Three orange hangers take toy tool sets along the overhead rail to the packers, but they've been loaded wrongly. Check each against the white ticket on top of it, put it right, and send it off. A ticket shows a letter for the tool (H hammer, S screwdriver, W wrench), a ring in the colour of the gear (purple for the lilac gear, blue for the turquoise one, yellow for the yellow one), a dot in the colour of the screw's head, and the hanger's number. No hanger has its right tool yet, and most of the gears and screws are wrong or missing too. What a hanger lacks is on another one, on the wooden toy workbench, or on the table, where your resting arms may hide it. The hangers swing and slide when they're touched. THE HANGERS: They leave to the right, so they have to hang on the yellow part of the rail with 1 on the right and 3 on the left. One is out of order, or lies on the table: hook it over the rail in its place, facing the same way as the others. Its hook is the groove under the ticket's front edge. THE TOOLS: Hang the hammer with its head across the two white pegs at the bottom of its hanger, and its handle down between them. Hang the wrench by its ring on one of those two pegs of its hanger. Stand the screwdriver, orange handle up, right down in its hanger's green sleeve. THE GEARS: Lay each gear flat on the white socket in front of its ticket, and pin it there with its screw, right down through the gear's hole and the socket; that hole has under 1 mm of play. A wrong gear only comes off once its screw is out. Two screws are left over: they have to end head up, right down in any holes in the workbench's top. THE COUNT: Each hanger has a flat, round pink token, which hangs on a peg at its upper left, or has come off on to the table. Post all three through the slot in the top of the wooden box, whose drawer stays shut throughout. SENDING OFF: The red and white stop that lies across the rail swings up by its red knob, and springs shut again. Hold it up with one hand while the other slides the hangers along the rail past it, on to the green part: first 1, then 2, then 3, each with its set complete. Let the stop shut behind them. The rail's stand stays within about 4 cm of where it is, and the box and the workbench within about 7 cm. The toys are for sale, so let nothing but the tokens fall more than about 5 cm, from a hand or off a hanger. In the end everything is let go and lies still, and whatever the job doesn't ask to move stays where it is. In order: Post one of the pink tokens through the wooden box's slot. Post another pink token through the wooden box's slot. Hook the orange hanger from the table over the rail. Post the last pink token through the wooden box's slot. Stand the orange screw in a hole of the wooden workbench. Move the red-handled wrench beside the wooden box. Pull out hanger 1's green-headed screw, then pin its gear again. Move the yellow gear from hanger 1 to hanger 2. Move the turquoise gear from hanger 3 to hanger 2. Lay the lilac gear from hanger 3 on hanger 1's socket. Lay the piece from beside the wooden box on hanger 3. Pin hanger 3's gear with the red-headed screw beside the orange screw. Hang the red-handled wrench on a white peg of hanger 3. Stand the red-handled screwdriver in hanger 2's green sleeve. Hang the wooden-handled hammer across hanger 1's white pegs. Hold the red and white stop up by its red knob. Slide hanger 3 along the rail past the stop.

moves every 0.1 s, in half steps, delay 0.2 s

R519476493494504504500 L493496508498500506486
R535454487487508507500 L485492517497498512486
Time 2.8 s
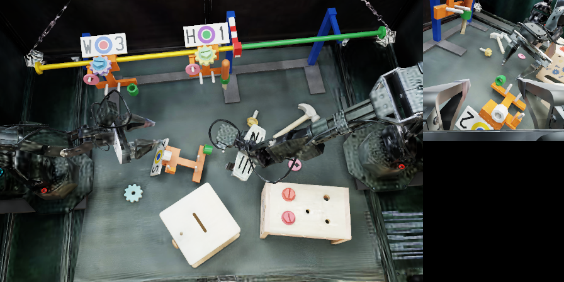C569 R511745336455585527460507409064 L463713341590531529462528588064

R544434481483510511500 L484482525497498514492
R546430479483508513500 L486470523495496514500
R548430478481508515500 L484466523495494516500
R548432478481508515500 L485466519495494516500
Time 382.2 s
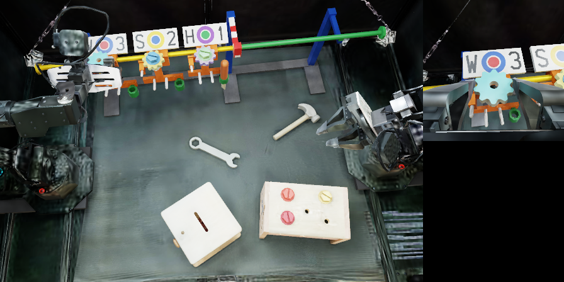C569 R560688326423563487562567460037 L432677374499549587400500499049

R498504498 L504504502
R498504500 L504498504
R498504498 L506496504
R498504498 L504496504
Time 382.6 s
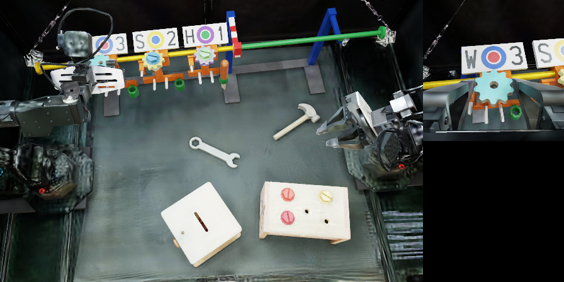C569 R560688326423563487562567460037 L432679374497551586400498498049

R498504498 L504494504
R498504498 L504494502
R498504498 L504494504
R498502498 L504494502
R498502498 L504494504
L504494504
R498504498 L504494504
R498506498 L504494502
R498504498 L504492504
R498504496 L504494502
R498502496 L506492502
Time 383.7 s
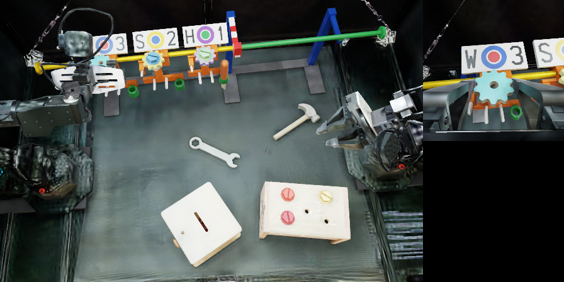C569 R560688326423563487562567460037 L432679374497551586400498498049

R498504498 L504492502
R498504496 L504494502
R498504496 L504492502
R498504496 L506492502
R498502498 L504492502
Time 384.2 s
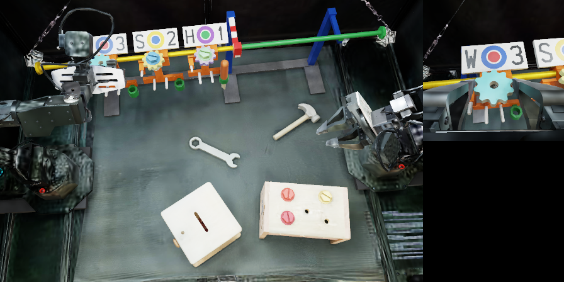C569 R560688326423563487562567460037 L432679374497551586400497498049

R498502496 L504492502
R498504496 L504492502
R498504498 L504492502
R498504498 L504494502
R498502496 L504494502
R498502498 L504492502
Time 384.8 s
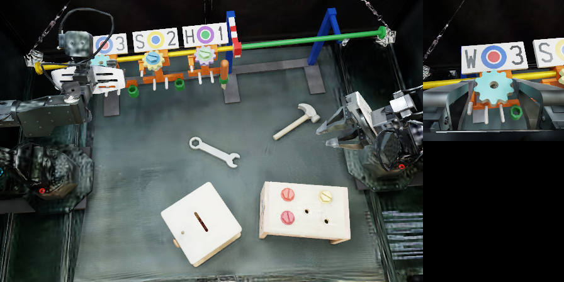C569 R560688326423563487562567460037 L432679374497551586400497498049

R498504498 L504492502
R498504496 L504492502
R498504498 L506492502500498498514
R498504498 L504492502500498498514
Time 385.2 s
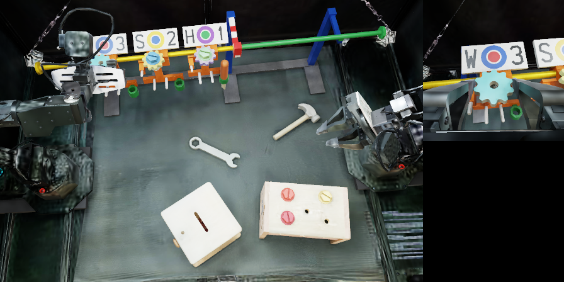C569 R560688326423563487562567460037 L432679374497551586400497498049

R498502498 L504492502502498496511
R498502498 L504494502
R498504498 L504494502
R498502498 L504492502
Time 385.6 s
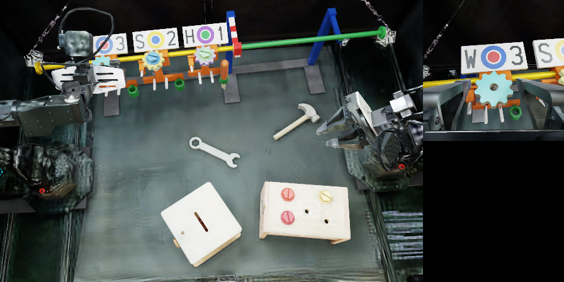C569 R560688326423563487562567460037 L432679374497551586400498497061

R498502498 L504494500
R498504498 L504494502
R498504498 L504492502
R498504498 L504494500
L502492502
R498504498 L504494502
R498504498 L504494500
R498506498 L504494502
R498502498 L504492502
R498504498 L504494500
L502494500
R498502498 L504494502
L504494500
R498502498 L502492502
L504494502
R498504498 L504494500
L504494502
L504494500
R498502498 L504494502
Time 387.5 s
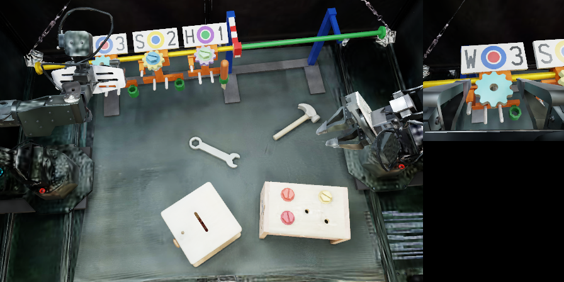C569 R560688326423563487562567459037 L432679374497551586400499497061

L504494502
L504494500
L504494500
L504494502
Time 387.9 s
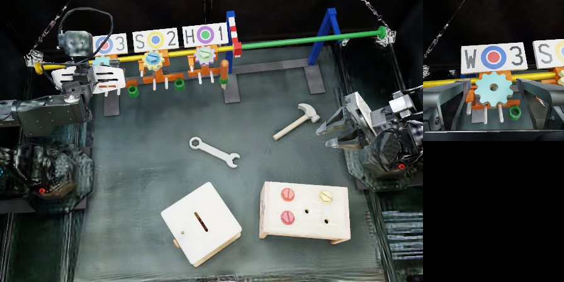C569 R560688326424563487562567460037 L432679374497551586400499497061

L504492502
L504494502
L504494502
L503474486
L504454468
L508454469
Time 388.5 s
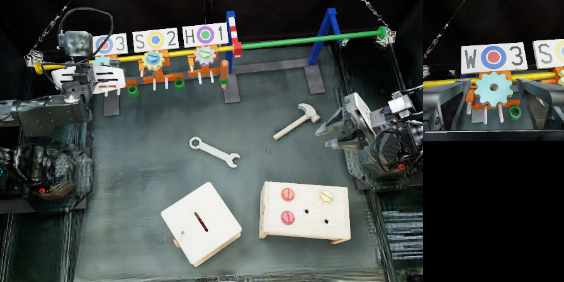C569 R560689326424564487563567460037 L432679374496551586400498496061

L508466477
L511474481500506500500
L518474477500510500500
L546484471502526496500
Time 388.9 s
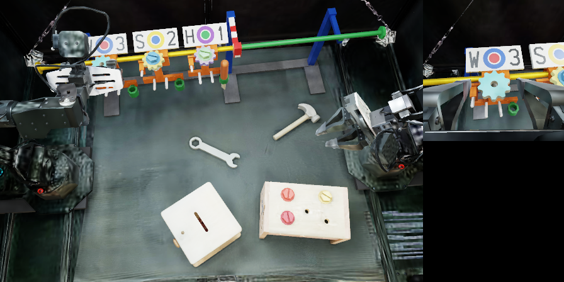C569 R560689326424564487563567460037 L432673370496551586400498496061

L569494469504538494500
L581504468505546492500
L583514466506548494500
L556510478506532498500
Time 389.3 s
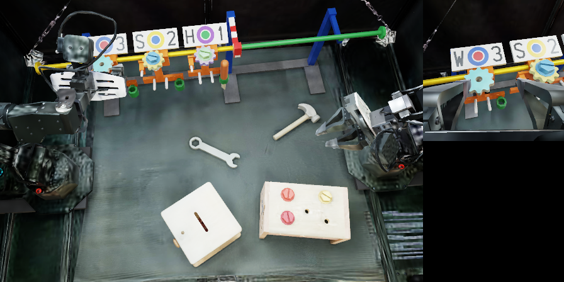C569 R560689326424564487563567460037 L442673365513550586401501514061

L554510476506532498500
L564514473506536498500
L554512474506530498500
L558514472508530499500
